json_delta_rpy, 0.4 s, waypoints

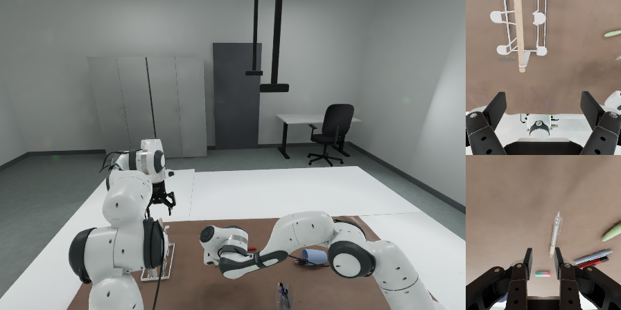R 446 89 70, 30 -39 -87, 77 63 -2, 33. L 513 436 337, -15 -3 -99, 5 -100 3, 88. Camera -411 180 976, 93 -7 -36, -7 -100 0

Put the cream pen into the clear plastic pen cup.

{"right": {"position": {"x": 21.1, "y": 7.2, "z": -28.9}, "rotation": {"roll": -3.2, "pitch": -3.3, "yaw": -0.9}}, "left": {"grip": 1.00}}
